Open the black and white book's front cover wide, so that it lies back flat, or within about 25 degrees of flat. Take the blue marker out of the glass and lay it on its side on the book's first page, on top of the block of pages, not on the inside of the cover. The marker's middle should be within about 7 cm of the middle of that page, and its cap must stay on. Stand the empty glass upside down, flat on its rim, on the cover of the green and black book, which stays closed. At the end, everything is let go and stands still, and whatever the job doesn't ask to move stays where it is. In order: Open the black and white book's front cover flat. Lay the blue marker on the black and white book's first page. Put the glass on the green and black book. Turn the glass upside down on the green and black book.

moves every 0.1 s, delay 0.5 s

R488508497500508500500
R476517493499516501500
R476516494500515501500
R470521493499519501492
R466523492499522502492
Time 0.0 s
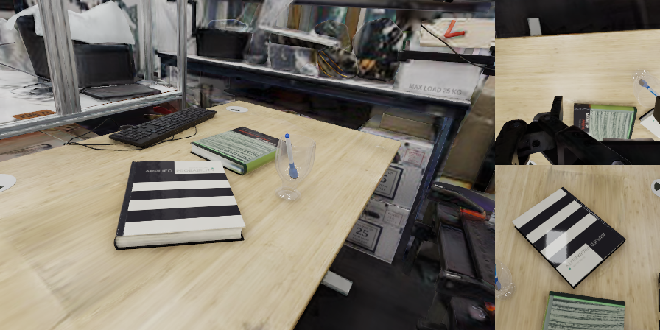C525 R588484414495599515439509421087e669407313

R472517494499518502494
R470520494499520502500
R467522494499523502500
R474517496500519502500
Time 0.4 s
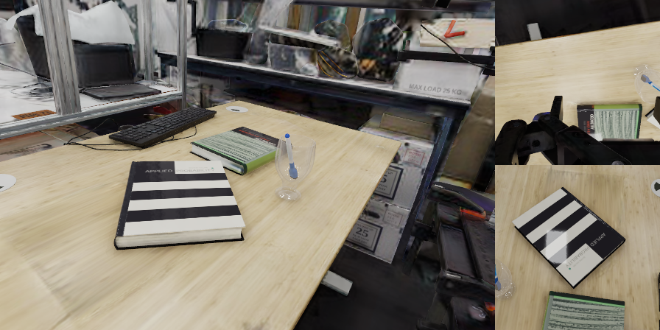C525 R584487412496599515430509429087e666405314

R471519495500520501492
R468521495499523502492
R474515498499519502494
R471518498499520502500
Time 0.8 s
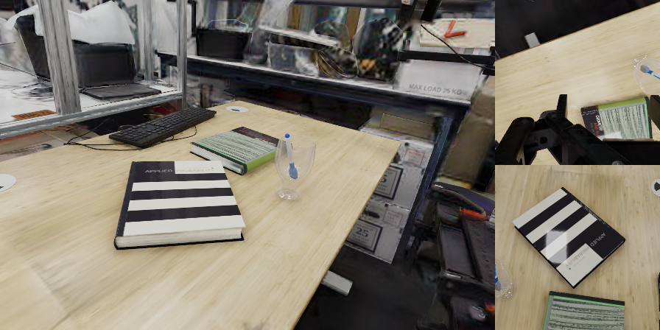C525 R575493410498599515418507443079e659401317

R467519498499523502500
R473515499499519502500
R469518497499520501492
R465520497499523502492
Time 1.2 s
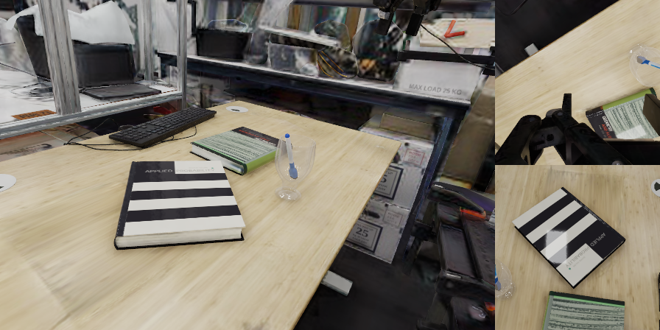C525 R567499406500599515409506460071e652398320

R471515498499519502494
R467519497499521502500
R464521496498523502500
R471516498498519502500
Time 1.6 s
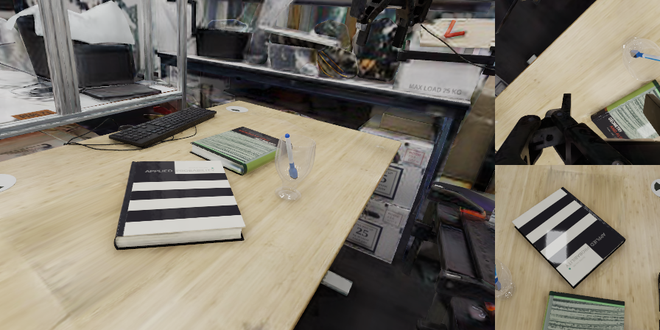C525 R560505404502599515403505478071e644395324

R467519496498520502492
R464521496498523502492
R470516497499519502494
R467520496499520502500
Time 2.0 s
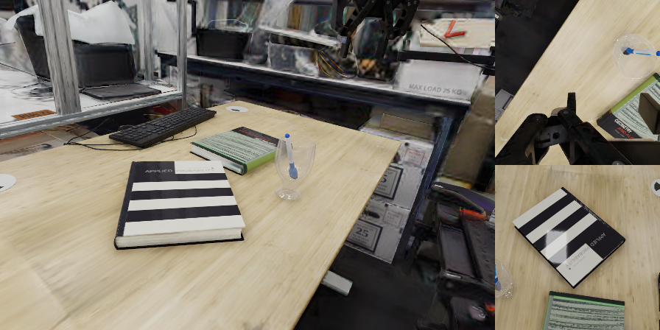C525 R552510402503599514400504497064e636394329

R464522496499523502500
R471517499499518501500
R469521499499520501493
R467525500500523501493
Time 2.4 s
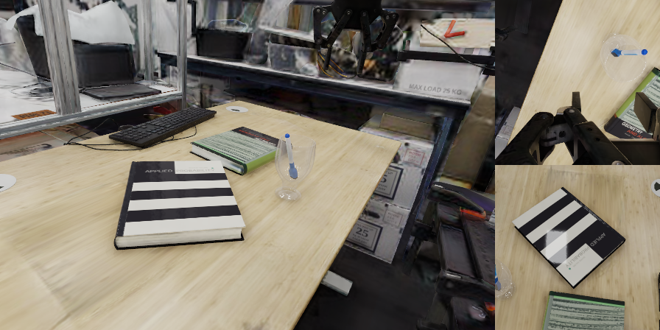C525 R544516400505599512401502517056e628393335

R473519501500518501494
R471524499500519501500
R468527499500522501500
R474521501501518501500
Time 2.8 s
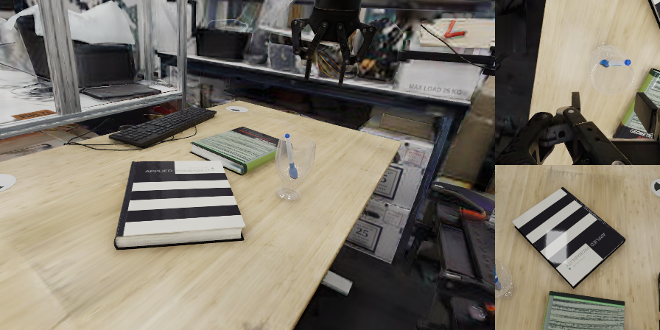C525 R535522397505599510407501536056e620394341

R472526499500519501493
R470530497500522502493
R475523498500517502494
R472528496500519501500
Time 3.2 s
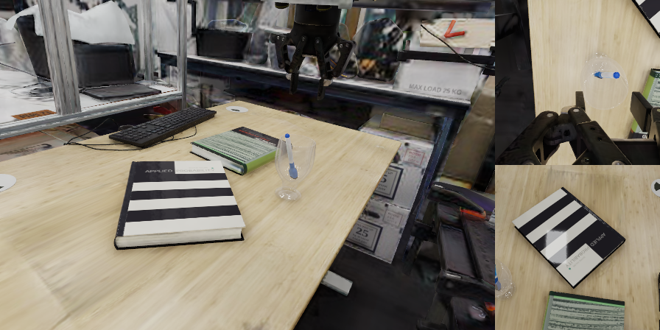C525 R528528395506600508415501553049e613396348

R471531496500522501500
R475525498501517501500
R475530499500518501494
R474534499500521502494
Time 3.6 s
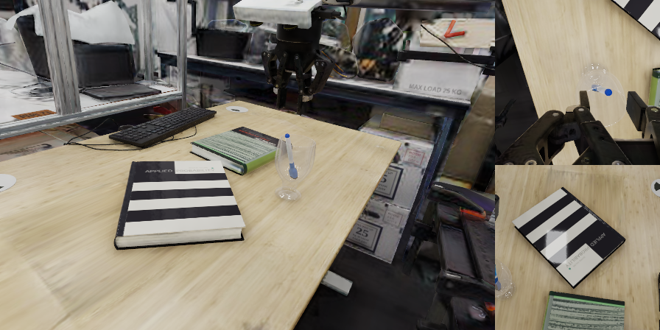C525 R522536394507600506428501569042e605399355

R478528501501517502495
R481534502501516501500
R484539502501516501500
R486540503501515501500
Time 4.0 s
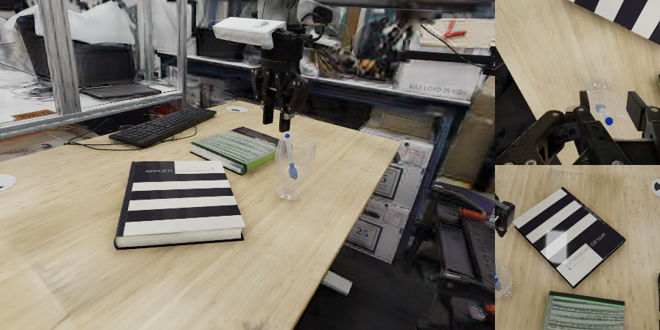C525 R516544392507600504442501581042e598404360

R489539503501513501500
R491535504501510501500
R492529504502508501500
R493523504502507501500e481514495
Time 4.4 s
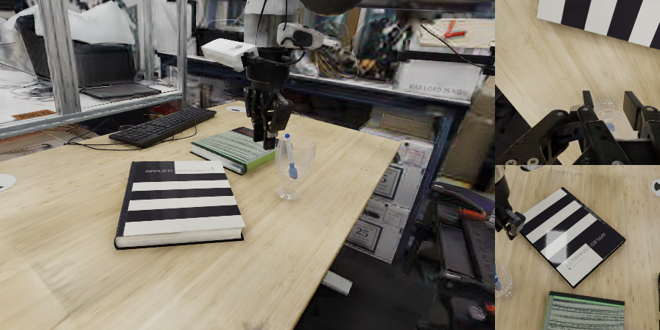C525 R511553391506600502457501590036e591409365

R493517504502506501500e483511492
R493513502501505501500
R493510501501505501500
R494509501501505501500
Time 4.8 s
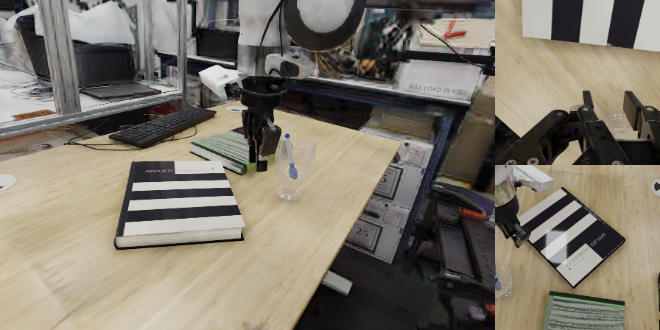C525 R510564390506600500468502595036e584415368

R494509502500505501500
R495510501500505501500e488507491
R494508501500504501500e489506489
R494505501
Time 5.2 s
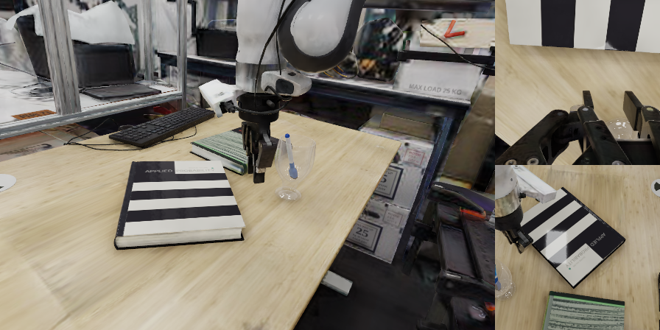C525 R510570391506600501472501596036e580418368

R494502500
R495500501
R495499502
R496499503
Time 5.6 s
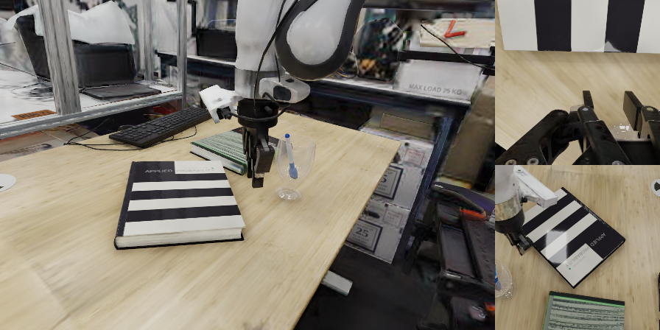C525 R510573391507600501476501597036e578420367

R496500502
R497500500
hold
hold
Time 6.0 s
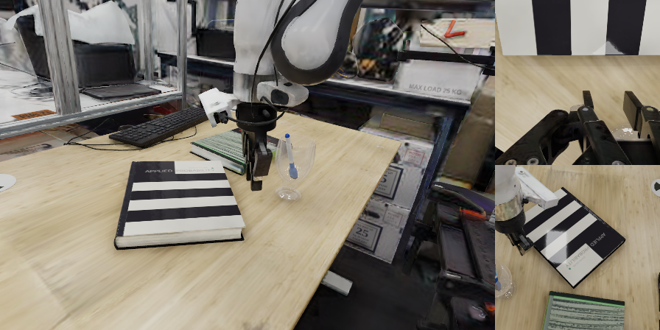C525 R509574391507600501478500598036e577421365

hold
hold
hold
hold
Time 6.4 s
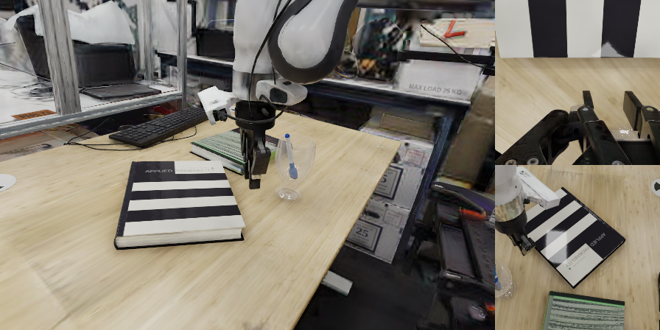C525 R508574392506600501477500597036e576421365

R498511500
R495522500
R493532499
R491539499500499500500
R491533499e478526497
R491524500e482520494
R489512499
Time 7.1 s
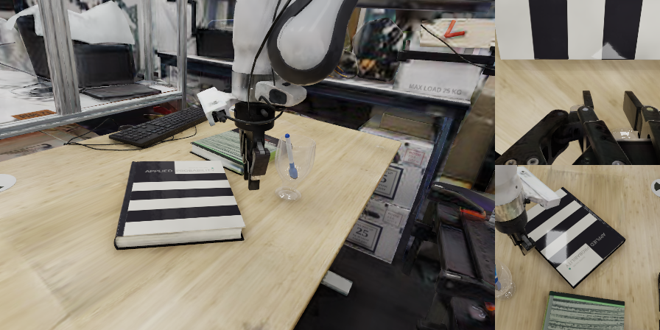C525 R508575391506600501477500597036e575422365

R487504498
R487499498
R490499499
R495497499
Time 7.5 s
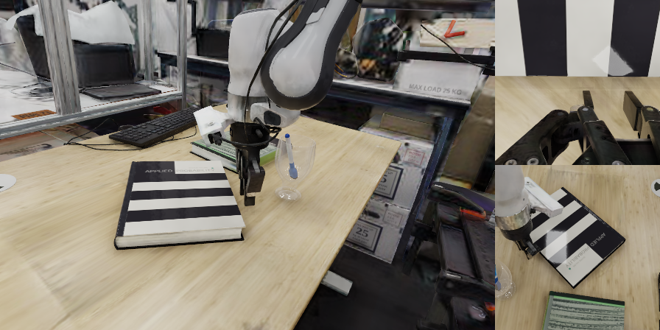C525 R507583391506600501477501597036e571428366

R496496499e498499492
R496491499e499496491
R496486498
R495480497499500502500
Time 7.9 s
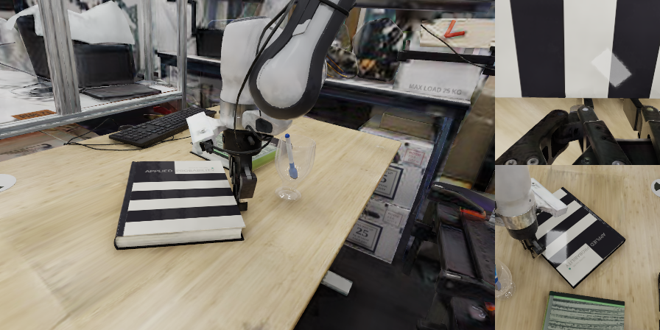C525 R503586390505600501476500597036e568431364

R495474497498500505500
R492466496497500512500
R489458496495499519500
R485451494494499524500
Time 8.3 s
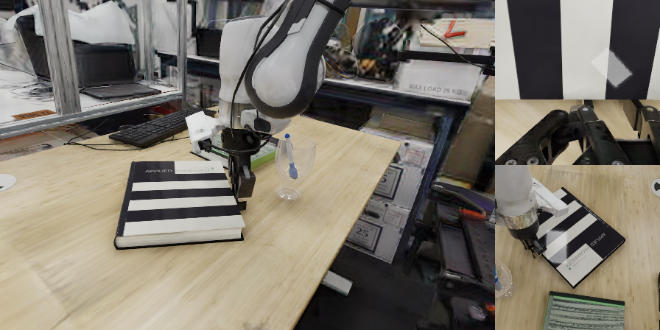C525 R503586391505600501477500597036e567431363

R483445493494499527500
R478435491494499528500
R474429489494499528500
R466424487495499525500
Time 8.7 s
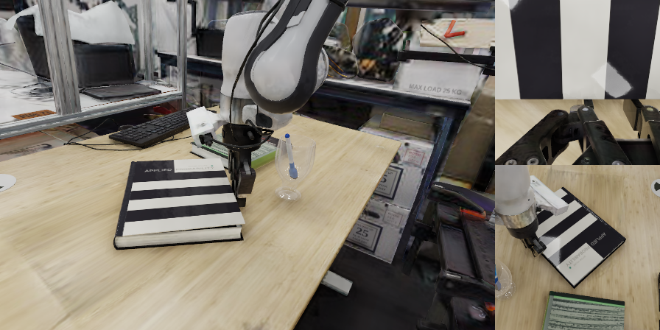C525 R502583391500600500477500597036e569429363

R460422486496499522500
R452427483498499514500
R447433480499499508500
R448447479500499502500
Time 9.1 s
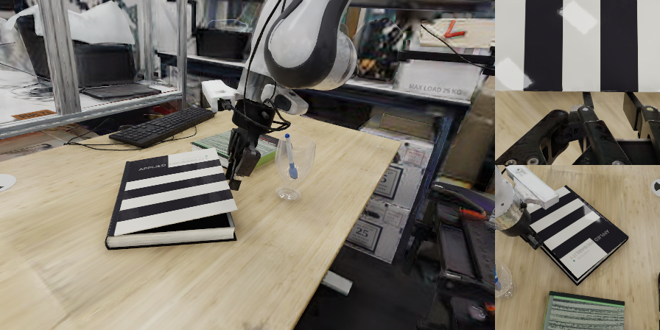C525 R497572390475597493477501597036e579423373

R450458479499500498500e484490462
R453467481499501495500e480495464
R466477486499502495500
R465482488499502495500
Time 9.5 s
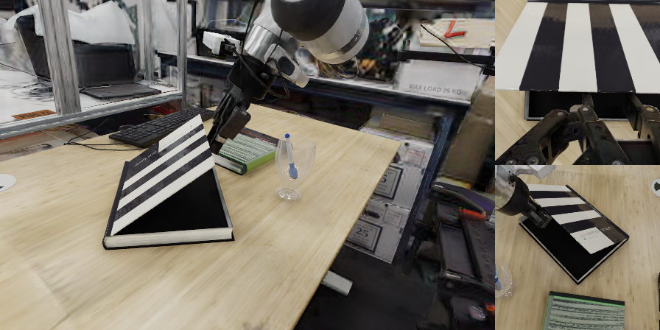C525 R484552388456589490477500597036e589418379

R464487490500502495500
R458490491500502494500
R463494492500502495500
R461502492500502496500
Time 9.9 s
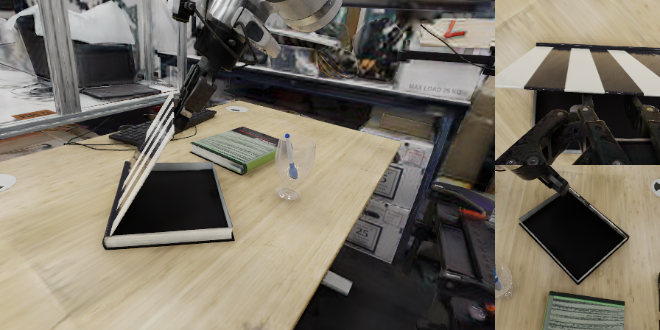C525 R469542383455589490475499597036e585415370

R459509492500502496500
R457512492500502496500
R454518492500502497500
R453521492
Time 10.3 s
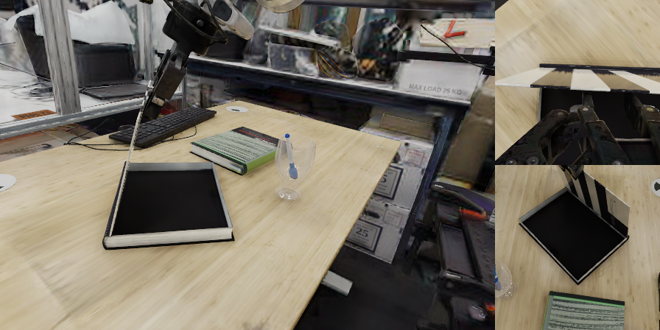C525 R459537380458590490475499597036e580417365

R452525493
R462521496500502499500
R465525497500502500500
R467530498500502501500
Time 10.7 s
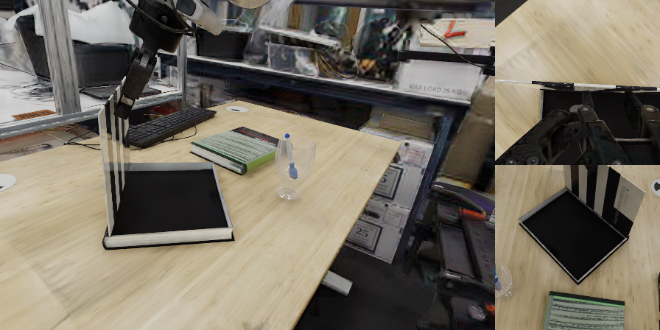C525 R448538376460591490475500597036e573423363

R466534498499503502500
R471529500500503501500
R473533500500503502500e481543495
R475536501500503503500
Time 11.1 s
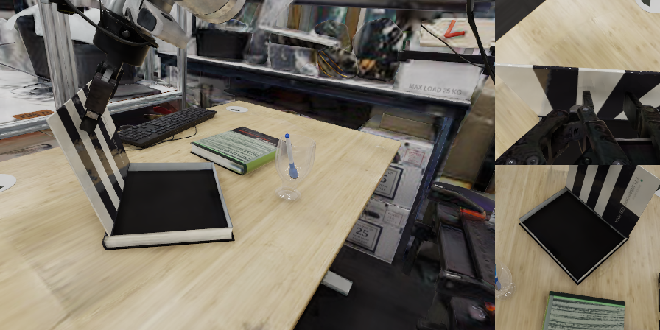C525 R436544373460591489474500597036e565434362

R476538500499503504500
R479534500499503504500
R479529501499502503500
R480523501499502503500
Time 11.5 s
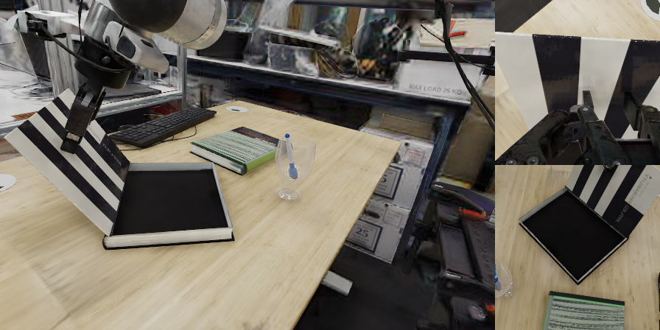C525 R429554371458590488474501597036e559445362

R480517501499501503500
R482514501499501503500
R485511501499501503500
R487509501
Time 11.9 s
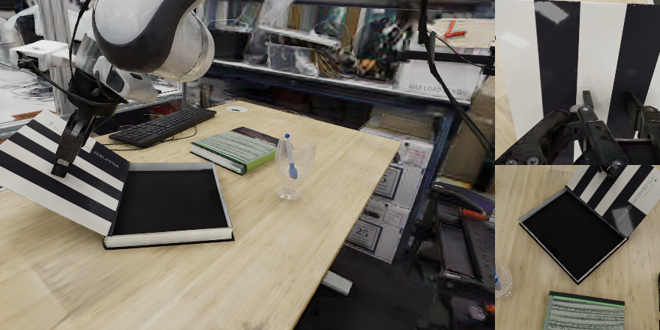C525 R425565370456589489475500597036e555456360

R488507500
R489506500
R490506500
R491506501499501501500
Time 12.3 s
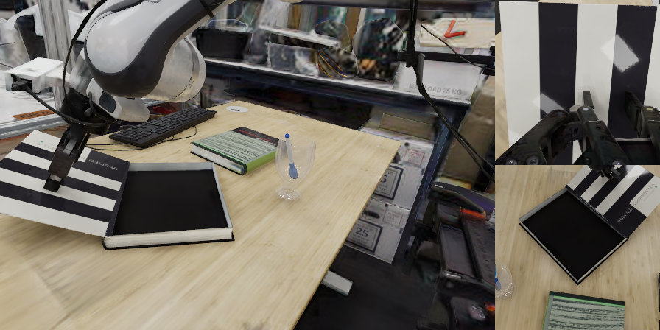C525 R421570370454588489476500597036e554464360

R493504501
R495502502
R497500502
R498499502
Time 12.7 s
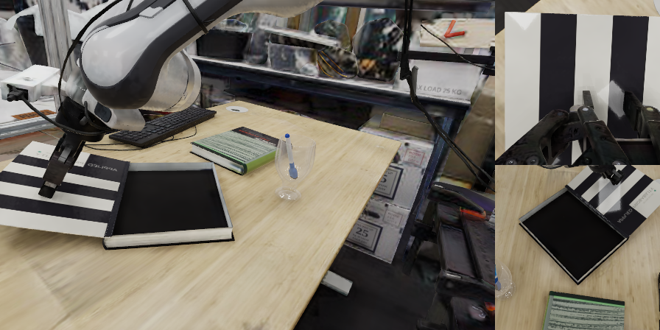C525 R418573369453587489476499597036e553469359

R498499502
hold
hold
hold
